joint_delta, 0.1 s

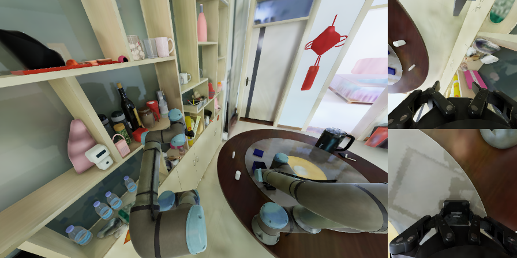R joints -85 -74 -149 -47 89 -1, 282 -418 40, 0 -1 -100, -11 99 -1, 64. L joints -74 -53 -112 -77 83 14, 369 237 422, 48 3 -87, -2 100 2, 88. Camera -338 14 974, 82 17 -55, 16 -98 -8

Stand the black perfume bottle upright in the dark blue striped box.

R500510506483500504485
